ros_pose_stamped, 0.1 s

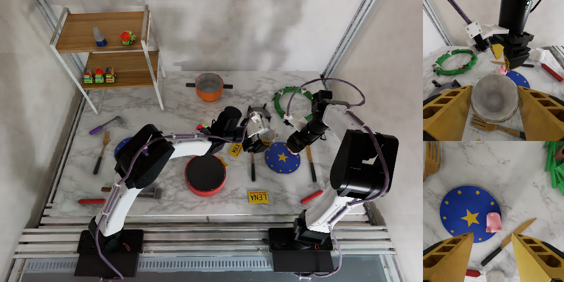R 332 -346 73, 13 9 -99, 62 -78 1, 55. L 335 -215 124, 17 -94 -31, -99 -16 -5, 61. Camera -109 -6 850, 50 -1 -86, -1 -100 1
right_pose: {position: {x: 0.3322, y: -0.3464, z: 0.0730}, orientation: {x: -0.941, y: -0.329, z: -0.075, w: 0.023}}
right_gripper: {position: 0.0553}
left_pose: {position: {x: 0.3353, y: -0.2152, z: 0.1245}, orientation: {x: 0.606, y: -0.536, z: 0.461, w: 0.364}}
left_gripper: {position: 0.0614}

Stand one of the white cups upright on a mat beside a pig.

right_pose: {position: {x: 0.3321, y: -0.3464, z: 0.0730}, orientation: {x: -0.941, y: -0.329, z: -0.075, w: 0.023}}
right_gripper: {position: 0.0564}
left_pose: {position: {x: 0.3239, y: -0.2320, z: 0.1124}, orientation: {x: 0.602, y: -0.554, z: 0.438, w: 0.372}}
left_gripper: {position: 0.0552}
